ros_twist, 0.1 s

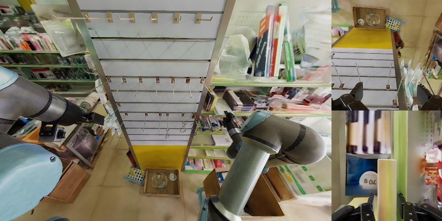R 711 -457 12, 100 -2 -1, -1 1 -100, 40. L 378 337 269, 48 1 -88, -2 100 0, 88. Camera 75 27 615, 74 0 -67, 0 -100 1

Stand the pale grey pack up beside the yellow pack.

right_twist: {linear: {x: -0.003, y: -0.001, z: -0.004}, angular: {x: 0.00, y: 0.00, z: 0.00}}
right_gripper: {position: 0.000}
left_twist: {linear: {x: 0.000, y: 0.000, z: 0.000}, angular: {x: 0.00, y: 0.00, z: 0.00}}
left_gripper: {position: 0.088}
